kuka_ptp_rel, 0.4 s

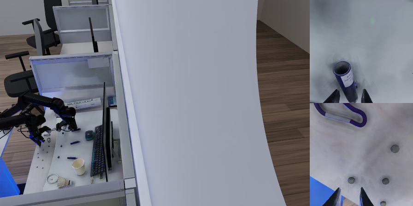R joints 52 133 111 -67 2 8, 279 53 28, -1 -1 -100, 70 -72 0, 21. L joints -21 142 138 -65 -14 150, 536 125 77, 35 8 -93, -18 98 2, 24. Camera 874 -1278 1305, 13 79 -60, 99 -16 0

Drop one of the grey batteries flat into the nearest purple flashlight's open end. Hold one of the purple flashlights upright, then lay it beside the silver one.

R: PTP_REL {A1 0.03, A2 0.53, A3 -1.62, A4 2.14, A5 0.00, A6 0.03}
R: GRIP(21.1)
L: PTP_REL {A1 0.12, A2 0.39, A3 -1.27, A4 1.62, A5 0.04, A6 0.08}
L: GRIP(23.9)
